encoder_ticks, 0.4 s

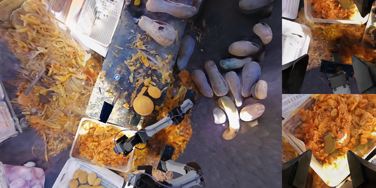R joints 55 133 116 -16 -1 1, 364 272 131, 47 69 -55, 82 -58 -3, 71. L joints 34 61 83 -80 13 20, 177 340 272, 55 10 -83, 19 -98 1, 87. Camera 328 -4 1307, 5 -12 -99, -92 -39 0
2671,3565,3366,1868,2042,2063,71,2440,2742,2990,1137,2199,2274,87

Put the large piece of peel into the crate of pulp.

2670,3536,3345,1811,2043,2057,71,2440,2742,2990,1137,2199,2274,87
